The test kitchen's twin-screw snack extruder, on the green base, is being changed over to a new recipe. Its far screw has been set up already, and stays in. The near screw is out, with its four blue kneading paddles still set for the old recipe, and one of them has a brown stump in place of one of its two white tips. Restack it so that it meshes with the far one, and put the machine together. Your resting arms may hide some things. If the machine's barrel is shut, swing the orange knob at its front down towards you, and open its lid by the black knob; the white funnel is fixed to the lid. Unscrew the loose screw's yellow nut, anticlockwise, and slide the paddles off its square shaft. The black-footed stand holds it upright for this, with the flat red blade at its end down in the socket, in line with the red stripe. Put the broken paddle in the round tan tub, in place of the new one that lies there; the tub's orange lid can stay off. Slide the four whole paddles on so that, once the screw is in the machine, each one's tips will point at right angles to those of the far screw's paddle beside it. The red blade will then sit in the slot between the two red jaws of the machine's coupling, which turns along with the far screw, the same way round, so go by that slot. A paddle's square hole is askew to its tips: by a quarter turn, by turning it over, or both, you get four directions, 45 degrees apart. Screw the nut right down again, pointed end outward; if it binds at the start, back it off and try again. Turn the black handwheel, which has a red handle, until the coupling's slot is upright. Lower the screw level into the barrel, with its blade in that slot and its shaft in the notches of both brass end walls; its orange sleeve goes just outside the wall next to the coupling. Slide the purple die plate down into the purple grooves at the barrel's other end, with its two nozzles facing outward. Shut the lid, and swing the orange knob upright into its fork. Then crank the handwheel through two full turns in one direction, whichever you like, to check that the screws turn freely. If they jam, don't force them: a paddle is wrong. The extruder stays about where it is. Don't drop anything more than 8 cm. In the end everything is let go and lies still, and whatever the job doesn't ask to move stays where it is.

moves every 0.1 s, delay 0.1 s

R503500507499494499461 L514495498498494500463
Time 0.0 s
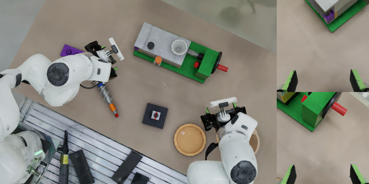C584 R575796271504581559596480521087e566699132 L477811317536587533551512414087e383697230

R505500514498488498461 L528491496497488500463
R507500516498488499463 L530490497497489500466
R506499516498488499474 L528491499497489500476
R504499515499486498484 L526491499497487500486
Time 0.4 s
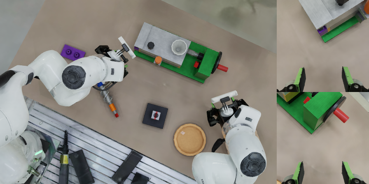C584 R577796276498582557591478535059e570698136 L487808315533588534562507422059e388698230

R505499514499489499494 L528490496498489501500
R506500516499489499500 L529490497498489500500
R505499516499486498500 L528491500498487499500
R505498515499488499500 L527492498498489500500
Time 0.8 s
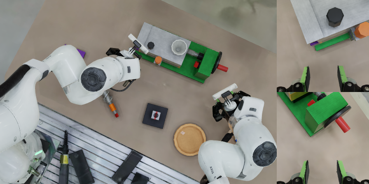C584 R579796281490583555583476551048e574698142 L498804314527589536575504434049e393698232

R506500515500488499500 L528491497498489501500
R505500515500486499500 L528489499498487500500
R506499515500489500500 L527490498499489500500
R507498516500489499500 L528491497499489500500
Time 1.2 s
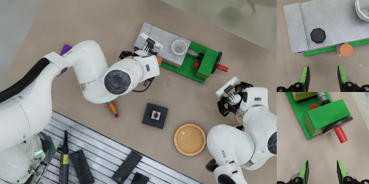C584 R581796287482583552572475565048e575699149 L510800312521590537585502447049e399699237

R504500515501487498500 L526491498499488499500
R504500515501488499500 L528490498499489499500
R504499509500494500500 L516495499500494500500
R503499510501492500500 L503499501
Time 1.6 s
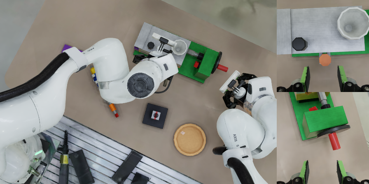C584 R584796293476584549560473575048e574700156 L520797311517591538592500460049e404701243

R504499512501489499500
R506499516501489500500
R504500510501494500500
R502499506501495501500
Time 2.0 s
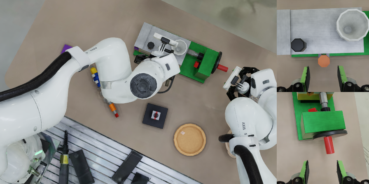C584 R585796297470583547549472582048e572701162 L520797311516591539592500461049e405701244

R503499505501494500500
R503499508501494500500
R503500509501494500500
R502500507501494500500
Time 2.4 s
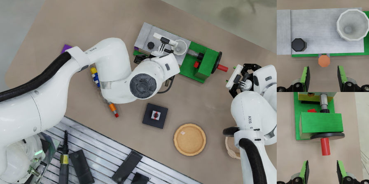C584 R586795299467583545542470586048e572702165 L520796311516591539592500461049e404701244

R504499508501494500500
R503499505501497500500
R501500503
hold
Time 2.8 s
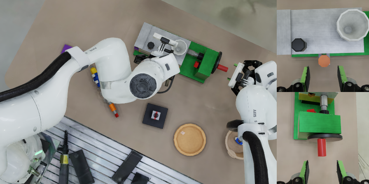C584 R587795302464582544537469588048e571703168 L520796311516591539592500461049e404701244

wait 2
L502508503
L503514506500499500500
L505518507
L505514506
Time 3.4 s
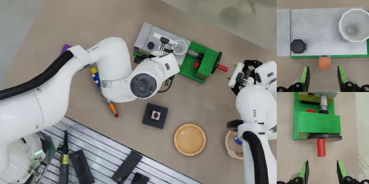C584 R587795302464582544537469588048e571703168 L520800312516591539592500462049e405702245

L503505503
L502504501
L503505502
L503508503
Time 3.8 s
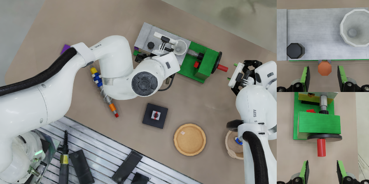C584 R587795302464582544537469588048e571703168 L521803314516590539592500462049e407703248

L503508504
L503507503
L503505502
L503503501499500500460
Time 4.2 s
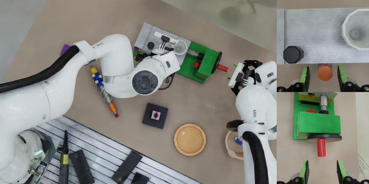C584 R587795302464582544537469588048e571703168 L522806315516591539592500462049e408704250

L502501501499500500460
L502501500499500500460
L501501499500500500464
L501501500500500501473
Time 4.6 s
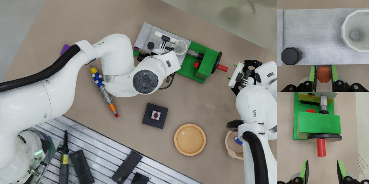C584 R587795302464582544537469588048e571703168 L522806315516591539592500462026e409704250

L500501500500500501475
L500501500500500501475
L500501500500500500475
L499501497
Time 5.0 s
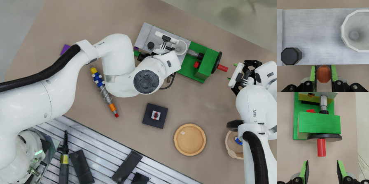C584 R587795302464582544537469588048e571703168 L522806315516591539592500462025e409704250

L498501494
L495502488
L493503482
L491506478
L492508479
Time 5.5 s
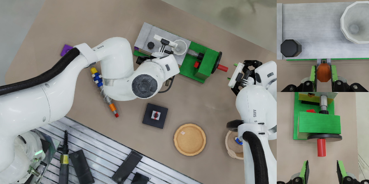C584 R587795302464582544537469588048e571703168 L521807312516590540592500462025e408703248

L493509482
L493511483
L494513484
L495514486
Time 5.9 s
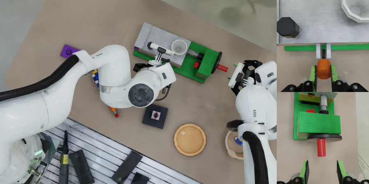C584 R587795302464582544537469588048e571703168 L518810306516591539592500462025e406702246

L497510491
L498509493
L498509494
L498511493
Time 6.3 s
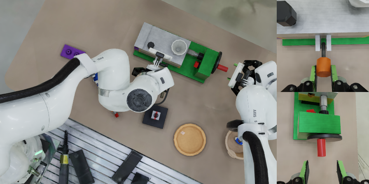C584 R587795302464582544537469588048e571703168 L517813303516590540592501462025e406702245

L498511494
L499507496
L500508497
L500509497
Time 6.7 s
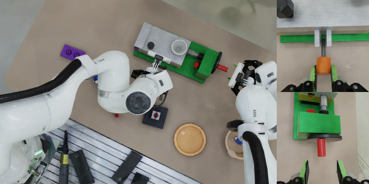C584 R587795302464582544537469588048e571703168 L517815302516591540592501462025e407702245

L500509497
L500506498
L501502499
hold
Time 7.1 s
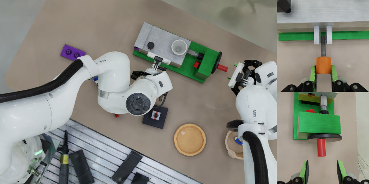C584 R587795302464582544537469588048e571703168 L516817301515591539592501462025e407703246

hold
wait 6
L501501500499500500519
L501501500499500500519
L501501500499500500519
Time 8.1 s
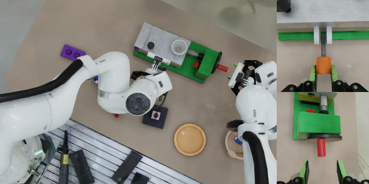C584 R587795302464582544537469588048e571703168 L516818301515591539593500462029e407703246

L501498500500500500511
L497482496501500500508
L494470490500500500506
L493457502499500501506
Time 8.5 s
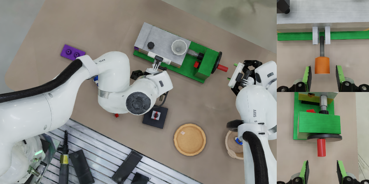C584 R587795302464582544537469588048e571703168 L517814300516591539592500462047e406702245

L493456518497500502500
L496461536496500502500
L497465539495500502500
L498478529496500501500
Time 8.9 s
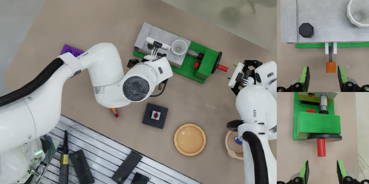C584 R587795302464582544537469588048e571703168 L514797309515592536593500462050e401700240

L500489520
L500499513
L500498511499500501500
L499495510
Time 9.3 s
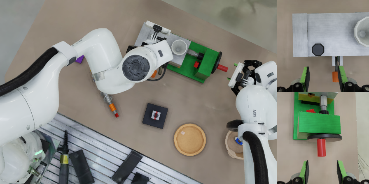C584 R587795302464582544537469588048e571703168 L513792317514593533593500462050e402701243

L499497508
L500498507
L500498507499500500500
L500497507
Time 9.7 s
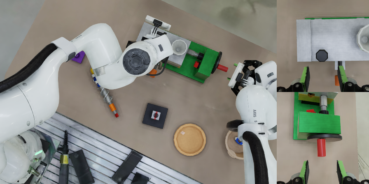C584 R587795302464582544537469588048e571703168 L513791321513593533593500462050e403701244

L499497506498500501500
L499499503
hold
hold
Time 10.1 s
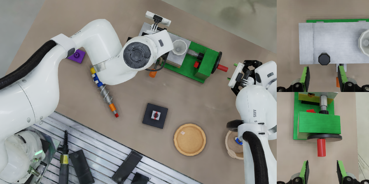C584 R587795302464582544537469588048e571703168 L513790323513594531593500462050e403701246

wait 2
L501508502
L502514504501501500500
L504516506
L503512506
